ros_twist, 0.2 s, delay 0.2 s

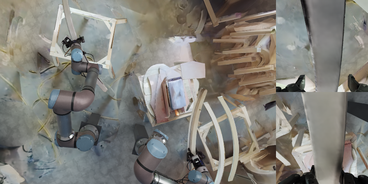R 130 -535 702, 45 24 -86, -29 95 11, 45. L 681 523 425, 39 32 -87, -57 82 5, 83. Camera 612 158 2325, -11 -12 -99, 27 -96 8

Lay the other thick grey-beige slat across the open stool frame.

right_twist: {linear: {x: 0.221, y: 0.208, z: 0.005}, angular: {x: -0.02, y: -0.03, z: 0.13}}
right_gripper: {position: 0.004}
left_twist: {linear: {x: -0.127, y: 0.082, z: 0.235}, angular: {x: -0.04, y: 0.01, z: -0.08}}
left_gripper: {position: 0.088}
